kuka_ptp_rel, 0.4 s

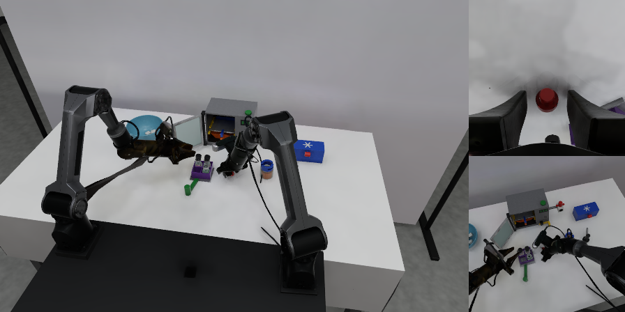R joints 23 134 -76 30 17 -45, 411 -50 19, 30 29 -91, -70 72 0, 41. L joints -6 130 -52 61 -61 -14, 408 96 103, 48 -81 -34, 86 51 0, 29. Camera -498 -229 888, 75 13 -65, 18 -98 0

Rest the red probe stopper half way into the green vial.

R: PTP_REL {A1 0.01, A2 0.00, A3 -0.05, A4 0.00, A5 0.00, A6 0.00}
R: GRIP(27.5)
L: GRIP(28.9)
